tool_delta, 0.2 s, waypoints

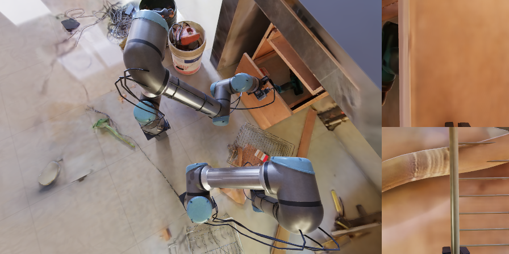R 475 1201 -20, 0 100 0, 45 0 89, 8. L 409 802 464, 62 70 34, -61 71 -34, 7. Camera 1309, 1 96 27, 100 -1 0

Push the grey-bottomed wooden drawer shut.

R499501500500500498493 L500486512500500500499
